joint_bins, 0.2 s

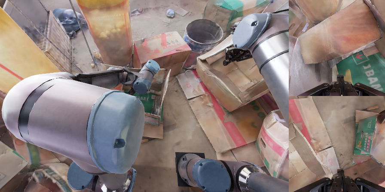R joints -93 -83 -100 -79 99 1, 472 -366 505, 14 14 -98, 3 99 15, 0. L joints -104 -112 -115 -64 118 97, 416 135 206, -21 52 -83, 86 -31 -41, 0. Camera 82 0 945, 42 3 -91, 3 -100 -1

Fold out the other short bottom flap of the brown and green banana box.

128 128 128 128 128 128 0 128 126 128 128 130 128 0
